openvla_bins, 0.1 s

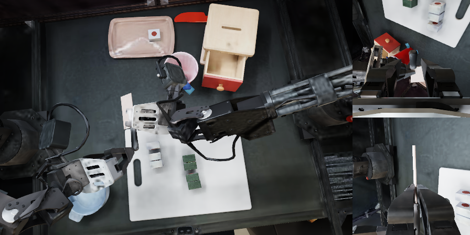R -102 0 539, -72 -6 69, 69 4 72, 2. L -114 78 489, 50 -30 81, -79 24 57, 36. Camera 714, -1 -19 -98

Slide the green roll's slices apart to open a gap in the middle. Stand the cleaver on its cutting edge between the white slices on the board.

131 126 124 130 130 124 0 124 120 130 129 129 130 175
